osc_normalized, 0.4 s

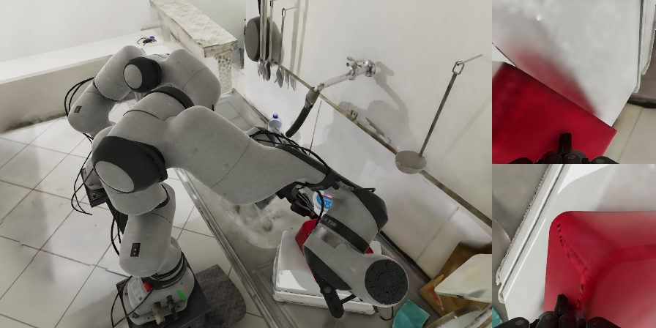R 403 -621 250, 34 35 -87, 12 90 41, 0. L 448 -441 234, 27 -88 -38, 72 45 -53, 0. Camera -22 -827 1052, 35 61 -71, 86 -51 -1

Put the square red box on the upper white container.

[-0.052, -0.157, -0.035, -0.082, 0.011, -0.046, 1.00, 0.030, 0.119, -0.079, 0.058, 0.004, 0.044, 1.00]
